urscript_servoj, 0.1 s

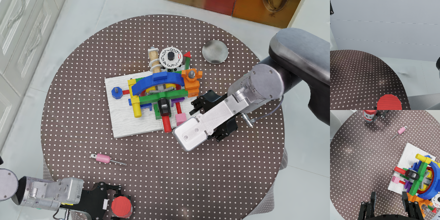R joints 120 39 -126 -99 41 1 56, 391 -67 222, -5 38 -92, 76 61 21, 50. L joints -38 73 80 -110 -36 -11 -40, 231 94 88, -5 -88 -48, -100 5 1, 40. Camera 123 -6 1075, 32 2 -95, 6 -100 0
servoj([2.0982, 0.6803, -2.2018, -1.7293, 0.7130, 0.0123, 0.9783]) # right
rq_move(71) # right
servoj([-0.6553, 1.2662, 1.4012, -1.9206, -0.6310, -0.1883, -0.7001]) # left
rq_move(108) # left

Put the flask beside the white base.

rq_move(68) # right
servoj([-0.6683, 1.3237, 1.3526, -1.9783, -0.7582, -0.0866, -0.5410]) # left
rq_move(255) # left
